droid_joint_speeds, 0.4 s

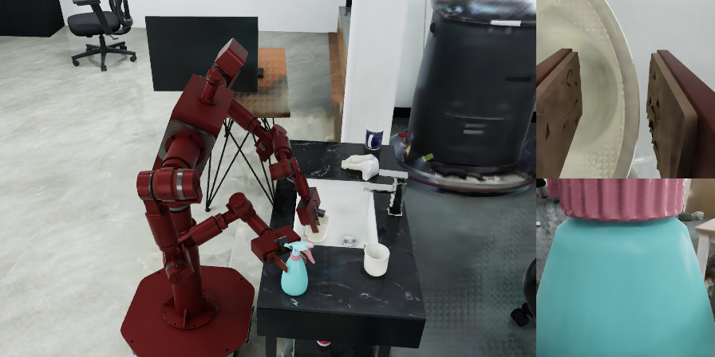R joints 119 -95 -114 -108 -86 77 63, 481 -413 102, 62 -79 0, -79 -62 0, 63. L joints 7 113 -6 -59 -40 84 -69, 546 -29 -72, 31 -5 -95, -21 -98 -1, 21. Base. Camera 518 -1555 1193, -8 82 -56, 99 10 0

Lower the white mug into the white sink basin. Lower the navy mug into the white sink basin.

[0.00, 0.00, 0.00, 0.00, 0.00, 0.00, 0.00, 0.00, -0.01, 0.00, 0.00, -0.02, 0.00, 0.02, 0.00, 0.59, 0.000, 0.000, 0.000]
